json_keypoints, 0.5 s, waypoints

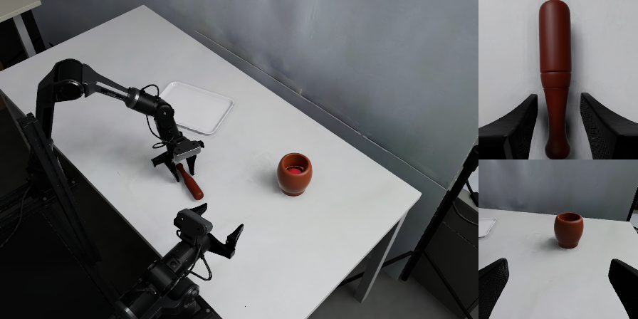R 178 -261 181, 97 17 -20, 17 -99 0, 100. L 281 13 24, -15 -40 -91, -96 28 3, 42. Camera -238 -727 1132, 46 45 -76, 70 -72 0
{"right": {"points": [62.0, -281.2, 204.8, 167.6, -202.1, 180.9, 188.1, -320.1, 180.5]}, "left": {"points": [298.8, 61.2, 132.2, 251.4, 21.9, 24.5, 311.4, 4.7, 22.5]}}

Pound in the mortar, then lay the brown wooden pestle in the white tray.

{"left": {"points": [297.4, 62.5, 127.0, 252.0, 22.8, 18.7, 311.9, 6.1, 17.6]}}
